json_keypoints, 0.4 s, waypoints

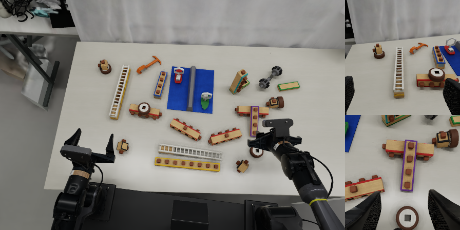R 265 -274 170, 63 4 -78, 15 -99 8, 52. L 180 298 205, 97 -1 -24, -3 -100 -9, 100. Camera -38 35 950, 39 3 -92, 11 -99 2
{"right": {"points": [189.8, -278.2, 263.0, 259.9, -238.4, 167.1, 270.9, -309.2, 172.7]}, "left": {"points": [63.1, 299.5, 234.3, 177.5, 238.5, 199.9, 181.5, 357.8, 210.7]}}

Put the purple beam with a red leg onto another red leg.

{"right": {"points": [291.1, -284.6, 169.2, 326.6, -247.0, 55.2, 331.4, -318.1, 55.5]}}
